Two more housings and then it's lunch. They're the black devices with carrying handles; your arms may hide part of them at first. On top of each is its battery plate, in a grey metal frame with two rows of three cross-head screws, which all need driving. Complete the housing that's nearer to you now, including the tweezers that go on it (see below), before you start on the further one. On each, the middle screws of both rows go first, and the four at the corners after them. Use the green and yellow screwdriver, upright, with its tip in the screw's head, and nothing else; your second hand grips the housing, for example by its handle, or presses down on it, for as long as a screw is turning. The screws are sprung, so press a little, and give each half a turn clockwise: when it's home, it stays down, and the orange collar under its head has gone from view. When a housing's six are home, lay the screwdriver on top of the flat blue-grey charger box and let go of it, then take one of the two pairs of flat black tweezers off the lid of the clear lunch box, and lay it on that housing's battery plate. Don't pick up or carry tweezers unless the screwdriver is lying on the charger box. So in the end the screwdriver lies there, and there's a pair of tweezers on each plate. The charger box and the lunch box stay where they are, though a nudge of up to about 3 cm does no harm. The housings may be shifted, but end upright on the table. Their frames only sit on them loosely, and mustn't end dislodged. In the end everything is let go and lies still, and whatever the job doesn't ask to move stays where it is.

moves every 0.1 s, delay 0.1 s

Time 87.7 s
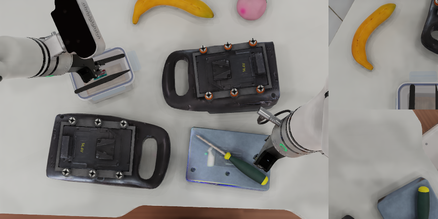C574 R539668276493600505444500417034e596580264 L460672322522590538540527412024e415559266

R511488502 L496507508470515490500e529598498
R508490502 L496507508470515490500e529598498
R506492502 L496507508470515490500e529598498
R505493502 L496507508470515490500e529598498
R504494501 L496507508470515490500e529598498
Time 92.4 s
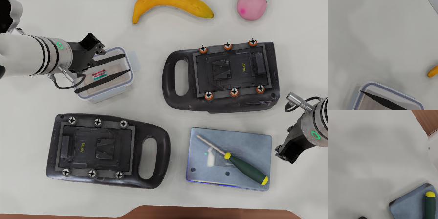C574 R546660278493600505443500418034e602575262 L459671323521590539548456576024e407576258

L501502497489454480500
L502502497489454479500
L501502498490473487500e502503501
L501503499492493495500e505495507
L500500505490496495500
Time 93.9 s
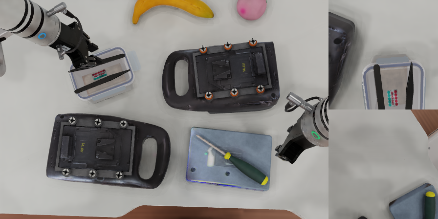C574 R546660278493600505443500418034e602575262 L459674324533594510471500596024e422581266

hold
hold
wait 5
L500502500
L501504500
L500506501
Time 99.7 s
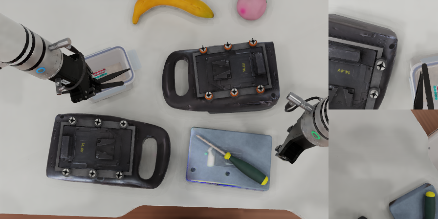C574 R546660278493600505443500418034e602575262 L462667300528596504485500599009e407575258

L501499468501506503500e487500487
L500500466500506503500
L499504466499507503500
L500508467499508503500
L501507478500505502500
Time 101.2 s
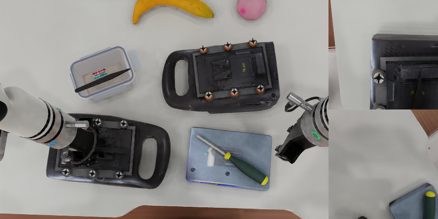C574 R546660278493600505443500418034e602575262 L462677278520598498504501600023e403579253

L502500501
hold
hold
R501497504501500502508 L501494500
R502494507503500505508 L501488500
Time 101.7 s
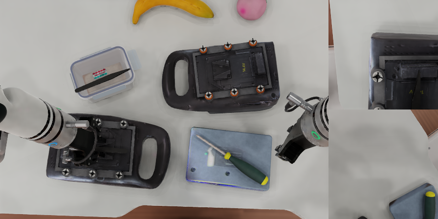C574 R546660279492600505444500417037e605574259 L463676278521598499504500600023e404579254

R504488513507502509505 L508480500500503501510
R505484519509503513500 L515476498499506501510
R507483520509503513500 L526480499500508500506
R508485517508503512500 L530487498500509501500
R507488514507502510500 L531491496500510500500
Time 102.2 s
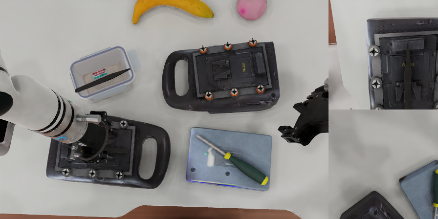C574 R547652287472594520442500418042e616572247 L473667277521598497514500599033e409575259

R507488513507503509500 L531495496500509500500
R505487514507503511500 L531499496499509501500
R505487514506502511500 L534500497500510501500
R507488515506503510500 L534501496500511501500
R506487516507503511500 L535501496500511501500
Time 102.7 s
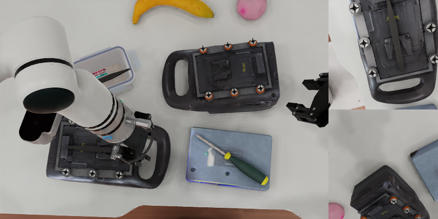C574 R549645295456583534440501420042e624572232 L490666276520598494530500595033e423577268

R506487515507503511500 L534502496499510501500
R506487515506504511500 L534504495499511500500
R505488514506503511500 L531506495500510500500
R504490512505503510500e499517481 L527506495500509501500
R503495506502503506500 L515503497500505501500
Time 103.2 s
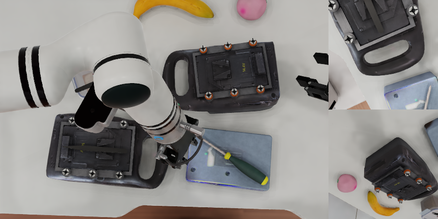C574 R552637303443568546437500422042e626576221 L508668274519598490547500588033e440579273

R501497503501501504500 L511504497499505501500
R501497504502500503500 L511506498500505501500
R501498504501502503500 L512506496500505501500
R501498503 L510505498500505500500
R501497503501501502500 L508504499500503500500
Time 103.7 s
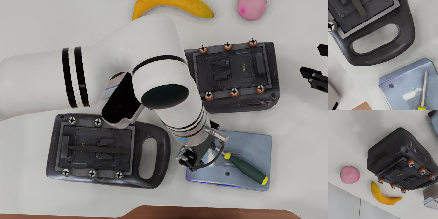C574 R552636304441565548437499423042e625580218 L513670274518598488554500584033e447581274

R501498502 L507503499500502500500
L506502499500502500500
L505502499500502500500
L506502499500502500500
L506503499500502500500
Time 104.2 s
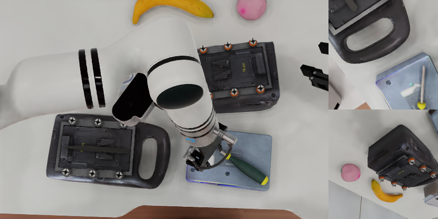C574 R552636305440564548436499423042e625580218 L515671273517598488557501582033e451581273

L505502499500502500500
L503501499
hold
hold
hold
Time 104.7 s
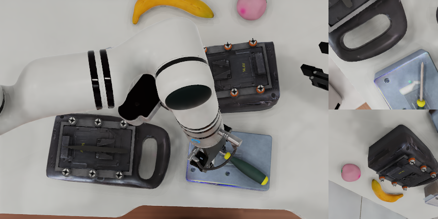C574 R552636305440564549436499423042e625580218 L517672273517598487558501582033e455583273

L507505500
L513510500
L522516498
L528521498
L522515496
L515517495
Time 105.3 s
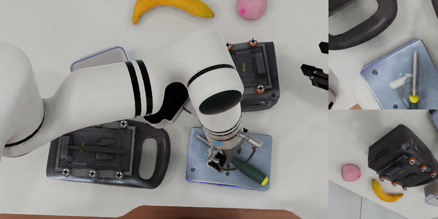C574 R552636305440564549436499423042e625580218 L526679273517598487558501581033e463586270

L513524498
L509525497
L505522496
L502514498
L501507498
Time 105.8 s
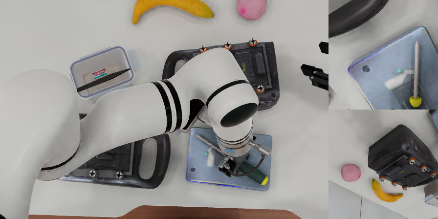C574 R552636305440564549436499423042e625580218 L530690272517598487558501581033e469590266

L500503499500500499468e500497502
L500501500500500499468e499496503
L501499501500500500481
L501499501500500500482
L500500499500500500482
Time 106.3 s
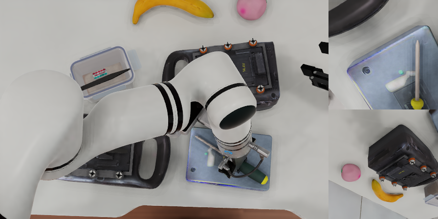C574 R552636305440564549436499423042e625580218 L530690272517598487558500581020e470590266

L498500499500500500482
L499493500
L500486501
L498475504500500498490
L496468509500500495490
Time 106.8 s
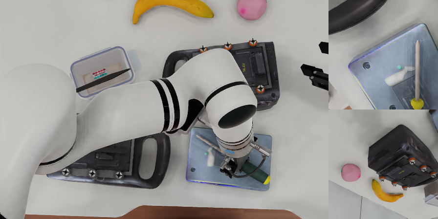C574 R552636305440564549436499423042e625580218 L531685272519597487558499581020e466588268

L495476510501499496490
R498500500 L493479514501497494490
R496500500 L493475518501497489490
R494500499 L494478521501497489490
R491499498 L494478521501496488490
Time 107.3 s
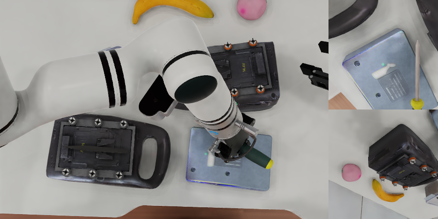C574 R551636305440564549436499423042e625580218 L528672280534594489555490583020e452584272

R488498497 L495475522501496485490
R489498497 L493479522501496487490
R487498498 L493480522501496488490
R483497497 L495477524501496485490
R483496497 L494481523501496487490
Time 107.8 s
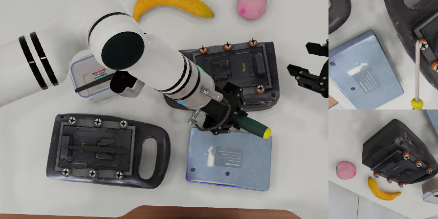C574 R545635304440564549435498424042e625580221 L527660291557582493547474584020e436586270

R483497497 L492485524500495488490
R482498497 L494483527501496486490
R483497497 L493485526500496488490
R487498497 L495488519499496490490
R490499497 L497490514499498491490
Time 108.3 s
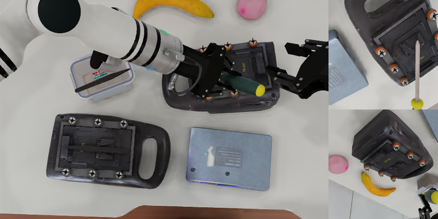C574 R538633304440564549436499424042e624581225 L524651304574568499535463586020e429590266

R492499497 L497493511499499493490
R493499498 L498494508499499494490
R494500498 L499494505499499495490
R495500498 L499496503499499496490
R496500498 L499497503
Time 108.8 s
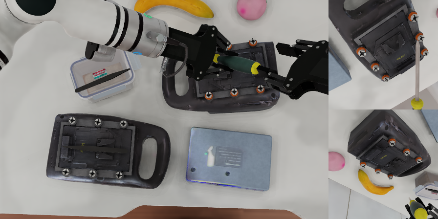C574 R535633303440564549436499423042e623582227 L523648310580560501529459587020e429592265

R497500498 L499498502499500498490
R497500498 L500496502500500497490
R496500498 L500497501
R496500498 L499498502499500498490
R497501498 L500497502499500497490
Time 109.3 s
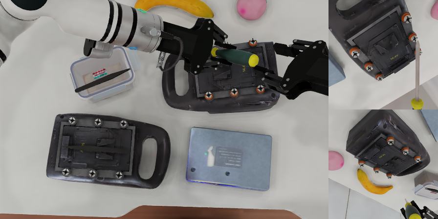C574 R534632303440563549436499423042e623583228 L522647312582557502527458587020e430593265

R498501498 L501497500
R498500498 L501499498
R498500498 L501499497
R499500498 L501499497
L501499498
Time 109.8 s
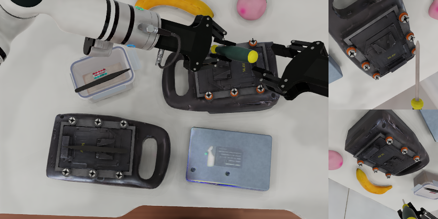C574 R533633303440564549436499423042e622583228 L522646313583555502526458587020e431593265

hold
hold
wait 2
R496505503500499500500
R491509507499498501500
R485512513
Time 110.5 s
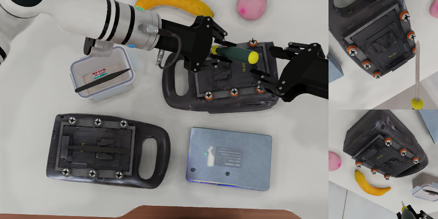C574 R532635304439564547437498422042e621585230 L522646313583555501526459587020e431593265

R480515515499498502500
R481514513
R484511511
R490507507
R494503504
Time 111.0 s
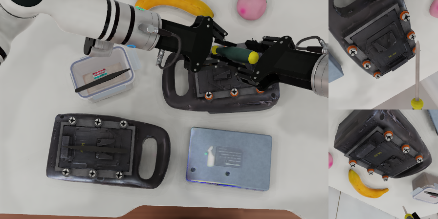C574 R525642309438564545439497421042e616590236 L522646312583555501526459587020e431593265

R498501503500500500460
R499500502500500500460
R500500501500500500472
R500499501500500500481
R500499501500500500481
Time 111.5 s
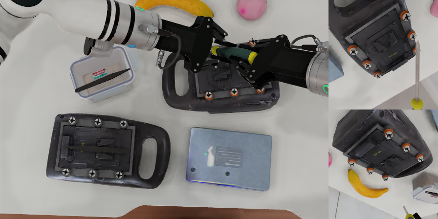C574 R524642310438564545439497421020e615591237 L522646312583555501526459587020e431593265

R499500501500500500481
L500500500501500500524
L500500500501500500524
L500500501500500500519
L499501502
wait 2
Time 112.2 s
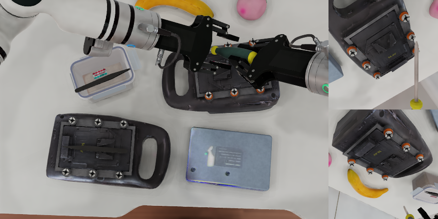C574 R524642310438564545439497421020e615590238 L522646313583555501526459587042e430592265

hold
R502500500499500499490 L497497498502501502508
R504500499498501497490 L494495498504502504508
R509501498496501493490 L486494502509503507505
R511500498495499491490 L480494502512504510500
R513498497494499489490 L477502502513504511500
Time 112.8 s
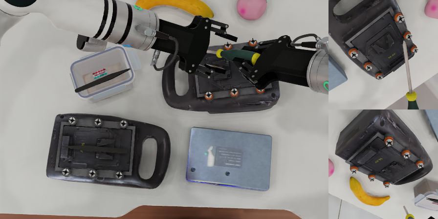C574 R527643309443571541438496421020e614586242 L518643311578562503535452581050e426590264

R514497496492500487490 L476510503514505512500
R512493496492500487490 L476517502514505512500
R511490495493500487490 L477520503514505512500
R509489493493500487490 L477522502514505512500
R508488493492500487490 L478521502514505512500
